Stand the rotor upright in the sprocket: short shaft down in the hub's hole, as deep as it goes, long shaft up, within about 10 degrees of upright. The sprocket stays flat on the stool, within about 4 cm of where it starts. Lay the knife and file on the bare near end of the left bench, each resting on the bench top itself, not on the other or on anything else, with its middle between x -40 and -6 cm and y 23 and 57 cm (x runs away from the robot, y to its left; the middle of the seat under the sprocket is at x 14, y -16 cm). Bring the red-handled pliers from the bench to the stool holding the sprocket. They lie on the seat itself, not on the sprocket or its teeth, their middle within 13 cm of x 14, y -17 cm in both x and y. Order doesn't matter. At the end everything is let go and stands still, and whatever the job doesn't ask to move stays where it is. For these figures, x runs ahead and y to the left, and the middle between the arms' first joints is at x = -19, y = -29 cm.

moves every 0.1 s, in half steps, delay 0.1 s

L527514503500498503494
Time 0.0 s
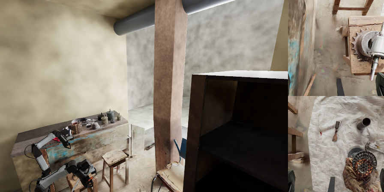C513 R383745491534589531566501425098 L269747626534590528564500423098

L552530504498494504494
L573542508496490505500
L558538515496488505500
L556536516498484504495
L562534509502484503495
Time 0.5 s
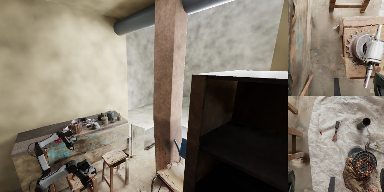C513 R383745491534589531566501425098 L278752625530592525564500423092

L556530506501486502500
L561538502502484503495
L563540501502482503495
L556538499504484502500
L563540491504486502495
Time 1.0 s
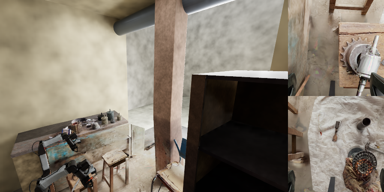C513 R383745491534589531566501425098 L290759624527593527567502426084

L562542489506484501495
L559538489506484501500
L561542485506484501495
L560544483507482500495
L556542481507484500500
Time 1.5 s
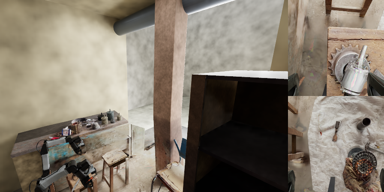C513 R383745491534589531566501425098 L303766619524593529570504429076

L555544474507484500495
L557544473509484498495
L550540473509486498500
L549544469509486498495
L550546466510484497500
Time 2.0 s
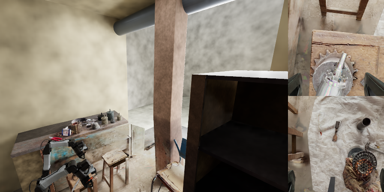C513 R383745491534589531566501425098 L314774611524592533572506431070

L544544468510486497500
L543546461510486497500
L542546459512484496500
L539544462511486495500
L538546457511486495491
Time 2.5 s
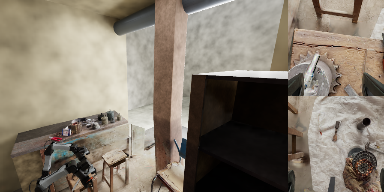C513 R383745491534589531566501425098 L325782599524589538575507434067

L534548455512486493492
L536548451512486493500
L533550444512488493495
L530550443513486491495
L527546445513486491500
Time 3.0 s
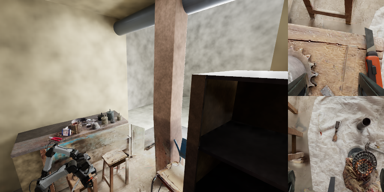C513 R383745491534589531566501425098 L331790588527587542577507436055

L523548443513488488495
L519548444513488488495
L515546447513488488500
L512534466510488490500
L507530475511488492495
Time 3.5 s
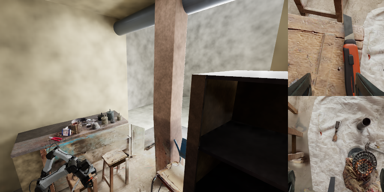C513 R383745491534589531566501425098 L336798573532583546578504438050

L503526480510490493495
L501526482511492495500
L500528483509494496500
L498526484510494497500
L496524491509494498500
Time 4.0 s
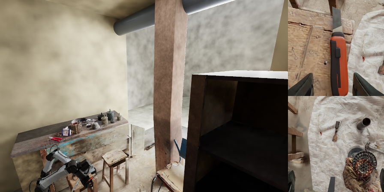C513 R383745491534589531566501425098 L338801566536580548580500440045

L495522494510494500500
L496520495510494500500
L495520494510494500500
L496520495509496498500
L497514500509496498500
